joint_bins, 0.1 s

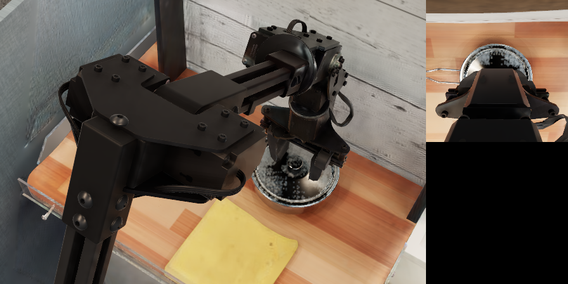R joints 2 31 4 -1 54 0, 362 14 43, 2 -1 -100, 5 -100 1, 35. Camera 2 -137 628, 45 33 -83, 59 -80 0

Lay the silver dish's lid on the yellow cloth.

129 129 128 128 129 129 156
